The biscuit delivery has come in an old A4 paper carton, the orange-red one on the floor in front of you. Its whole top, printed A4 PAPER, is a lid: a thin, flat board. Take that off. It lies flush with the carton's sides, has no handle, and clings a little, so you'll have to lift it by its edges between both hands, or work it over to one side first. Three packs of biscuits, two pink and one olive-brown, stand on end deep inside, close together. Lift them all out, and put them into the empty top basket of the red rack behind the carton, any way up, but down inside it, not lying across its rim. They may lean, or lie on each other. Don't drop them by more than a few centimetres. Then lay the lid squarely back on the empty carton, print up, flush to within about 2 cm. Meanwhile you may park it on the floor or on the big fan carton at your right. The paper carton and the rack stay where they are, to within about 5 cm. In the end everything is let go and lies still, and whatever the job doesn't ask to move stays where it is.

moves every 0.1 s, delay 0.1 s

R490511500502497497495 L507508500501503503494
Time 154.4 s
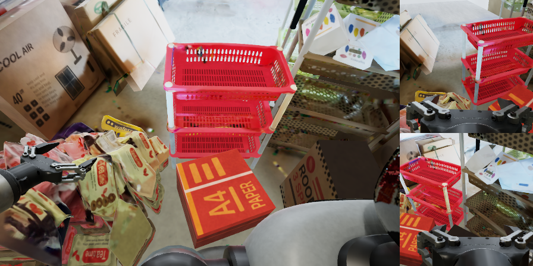C556 R687596325457560568586502552104e677586201 L434632317527558577594503465104e443597174

R480522500504494494495 L513517500503506506495
R473527499505492493500e489496482 L518521499503507506500e503489495
R472526499505491493493e489491482 L518522498502508506493e502489496
R474531497503492492494 L518524497501508507494
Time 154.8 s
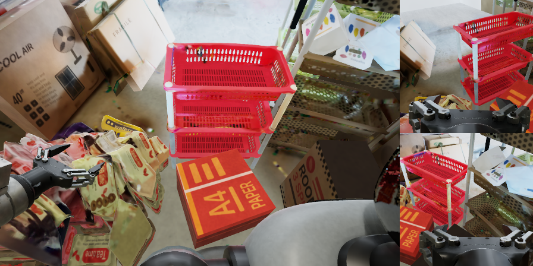C556 R680603326457559569581491558099e674588197 L439638318528557577590512458098e444595173

R473529499504492493495 L519522498502508507495
R473527499505492493493 L519521498503508507493
R473527499505491492494e492501490 L518522498503508507494
R473526499505491492500e493500491 L518522498503508507500
